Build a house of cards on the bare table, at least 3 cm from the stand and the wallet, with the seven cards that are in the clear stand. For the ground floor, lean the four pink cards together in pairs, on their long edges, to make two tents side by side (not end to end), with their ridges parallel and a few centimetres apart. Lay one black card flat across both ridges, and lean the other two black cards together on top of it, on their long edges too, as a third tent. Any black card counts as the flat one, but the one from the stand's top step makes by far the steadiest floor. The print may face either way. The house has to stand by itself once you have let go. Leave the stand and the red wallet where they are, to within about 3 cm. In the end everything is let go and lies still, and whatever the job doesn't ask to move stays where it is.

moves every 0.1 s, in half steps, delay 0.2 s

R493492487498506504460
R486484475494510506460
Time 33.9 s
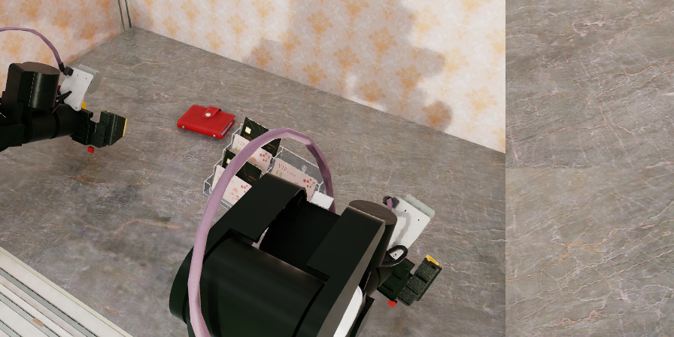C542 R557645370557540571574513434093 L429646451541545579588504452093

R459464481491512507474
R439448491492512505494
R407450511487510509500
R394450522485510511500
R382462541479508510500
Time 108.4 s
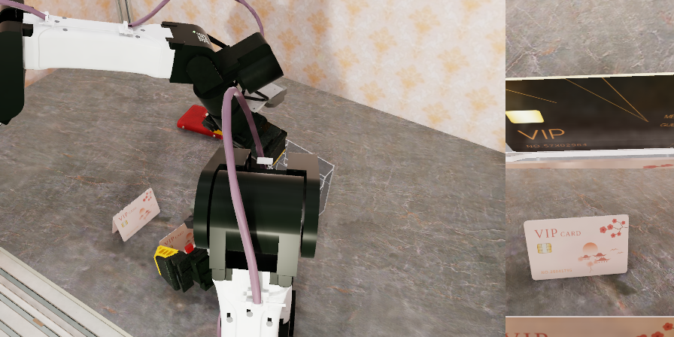C542 R476649377428521566568501574085 L503643423531588535574500432086

hold
hold
hold
hold
hold
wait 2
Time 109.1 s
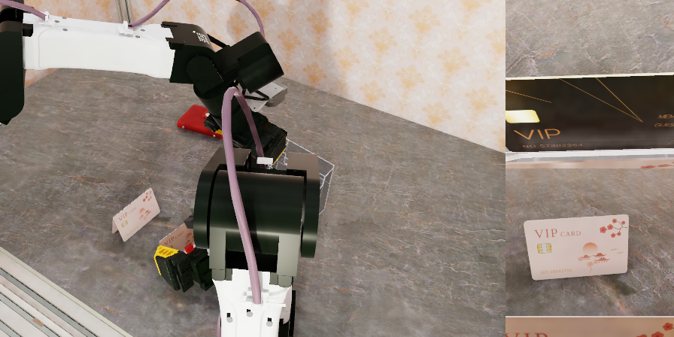C542 R476649377428521566568501574085 L503643423532588535574500432085

L502474498502500494500
L506448498503500488500
L508418501505500482500
L508390503508500477500
L506372502508500473500
L504366500508500473500
L502372494508504475500
L505382488508508477500
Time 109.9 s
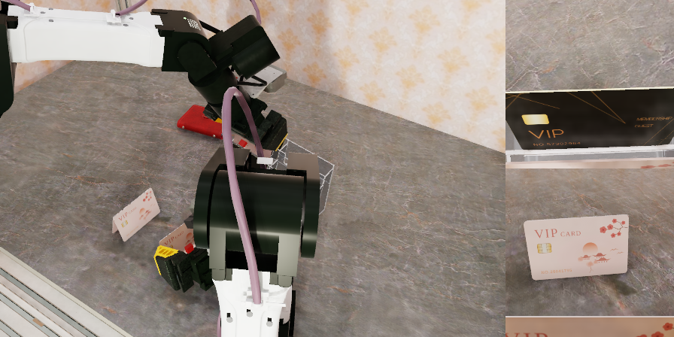C542 R476649377428521566568501574085 L504634424538585537574496432085

L500404478507518483500
L493420465507528487500
L482436450509542489500
L471452440511550491500
L457466432515566493500
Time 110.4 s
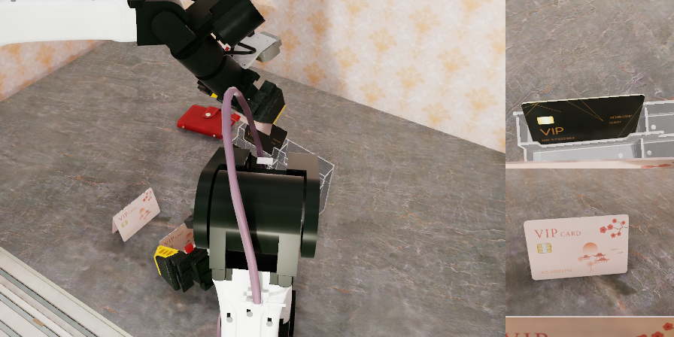C542 R476649377428521566568501574085 L503620422548580537568492428085

L449472428517576491500
L444480423521588492500
L442484421521596490500
L444492421523600488500
L442500425521602486500
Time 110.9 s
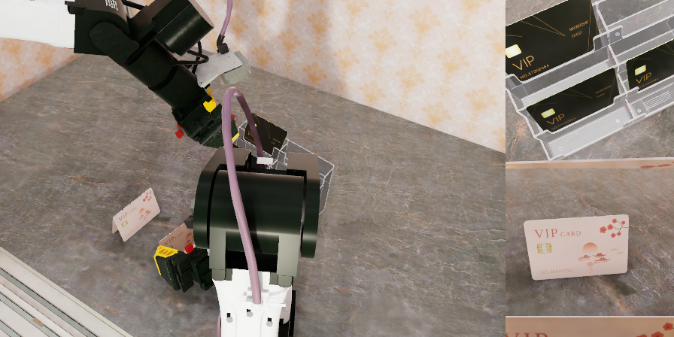C542 R476649377428521566568501574085 L490622409557580520535499406085

L440508425521604484500
L438514423522606482500
L436526423522602480500
L434534423520600477500
L443562439511580489500
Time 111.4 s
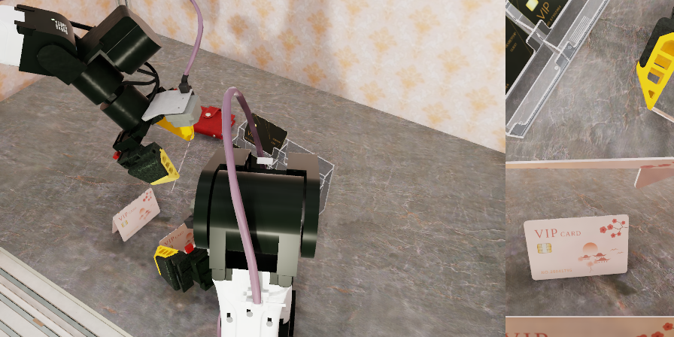C542 R476649377428521566568501574085 L475628396562578493478509403085

L453582456502560498500
L476570476496534506500
L489562489489514511500
L492548493487506511500
L491542491487504511500
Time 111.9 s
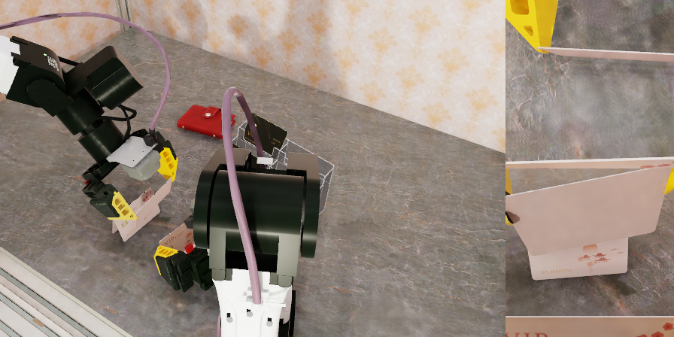C542 R475649377428521566568501574085 L464642388555579474444513418085

L491534491487504509500
L491530489487504509500
L491522489489504507500
L491514489490504505500
L491510489490504503500
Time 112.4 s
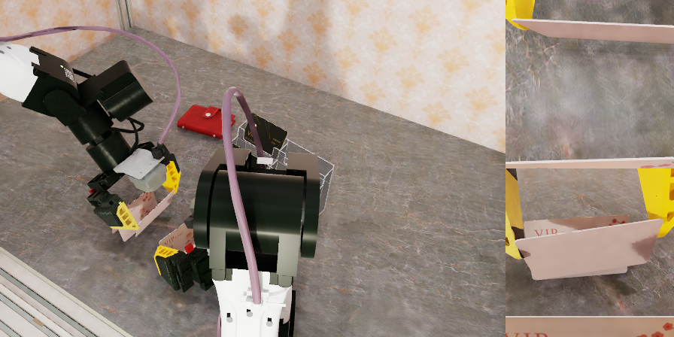C542 R475649377428521566568501574085 L464648388551582473443508418085

L491510489490504503500
L491510489490504503500
L491510487490504503500
L491510489492502505500
L493508491494502504500
L494506494
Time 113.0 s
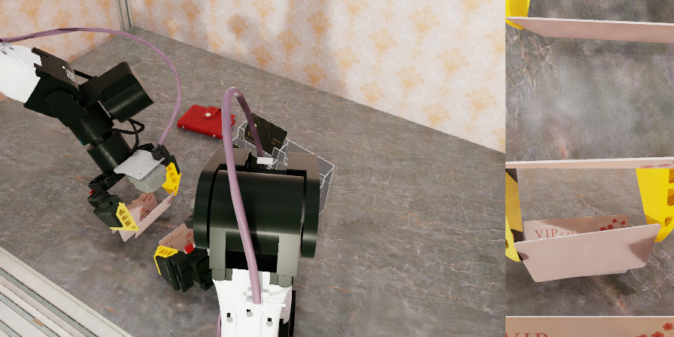C542 R475649377428521566568501574085 L464649388551581471442506419085

L494504496
L494504498
L496502500
L496502500
hold
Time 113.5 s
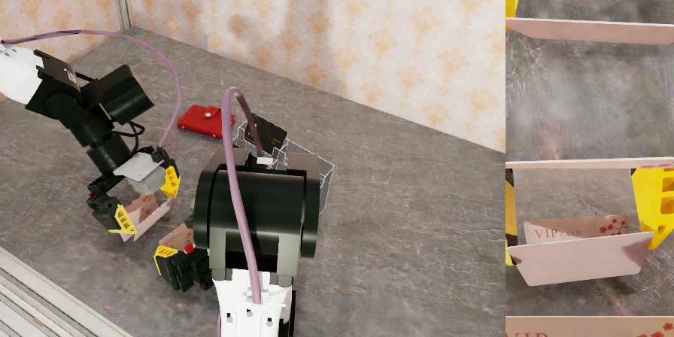C542 R475649377428521566568501574085 L463650387550581468441504419085

hold
hold
hold
hold
hold
L506484502502500498500
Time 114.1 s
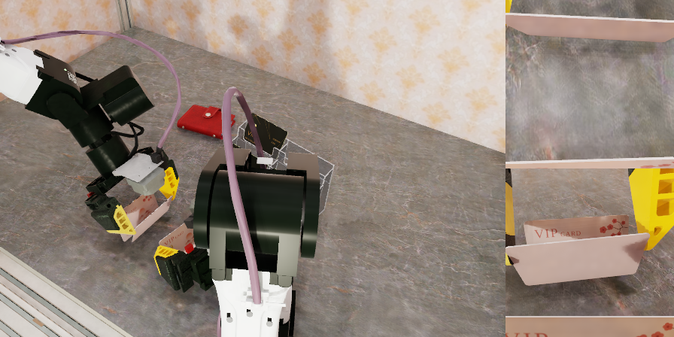C542 R475649377428521566568501574085 L463650387549581468441504419085

L510468505502500494500
L511466507502500496500
L517464509
L523462512502500494500
L521466512502500494500
L519468512
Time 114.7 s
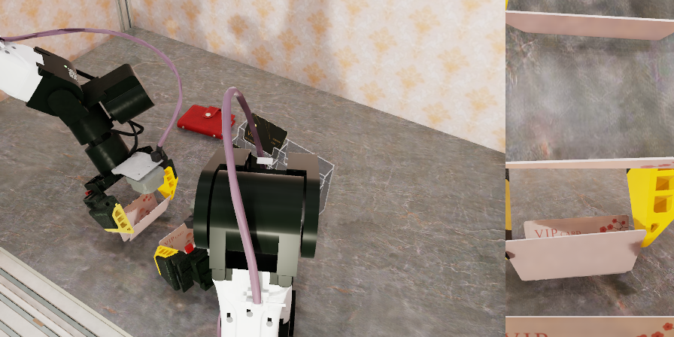C542 R475649377428521566568501574085 L462649387548582467441502419085

L519470512
L521468512502502498500
L525466514
L527464516
L527464518
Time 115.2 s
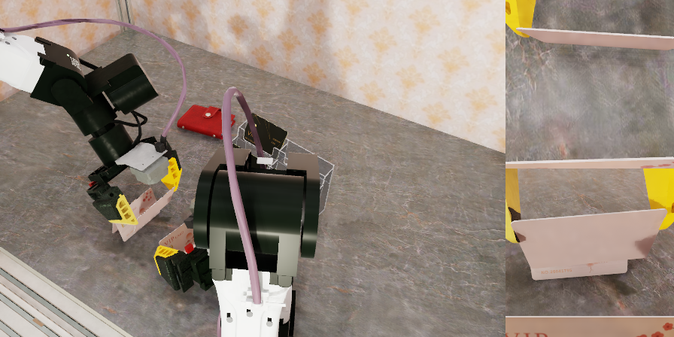C542 R475649377428521566568501574085 L465645388548582468441502419085

L530462520500498498500
L536458525498494496500
L544454532500484494500
L551452538501476490500
L555428538499462484500
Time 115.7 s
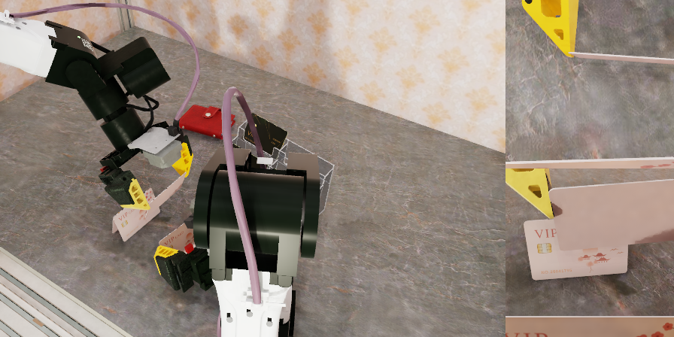C542 R475649377428521566568501574085 L469641392548582469442503418085

L557408543500448478500
L555416544500440478500
L551420544502436478500
L551416544502434474500
L549418542502432474500
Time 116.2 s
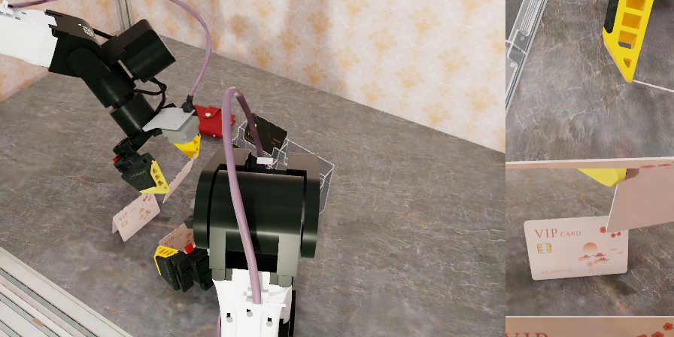C542 R475649377428521566568501574085 L475635397556580477462500408085

L547422540502432474500
L543426539502432474500
L543424541504432472500
L545420544504430470500
L545434544506430474500
